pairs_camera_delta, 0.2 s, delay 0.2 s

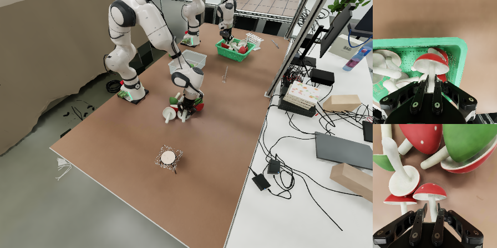R -15 -60 1065, -24 68 70, 93 36 -3, 34. L 431 -865 1564, 21 38 90, -75 -53 39, 18. Camera 874, -2 -59 -80

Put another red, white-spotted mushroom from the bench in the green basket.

R: position x=+0 y=-3 z=-6 rotation rx=+0.5 ry=+0.8 rz=-0.9 grip=-34 | L: position x=-4 y=+6 z=-1 rotation rx=-1.1 ry=+0.3 rz=+0.5 grip=+24
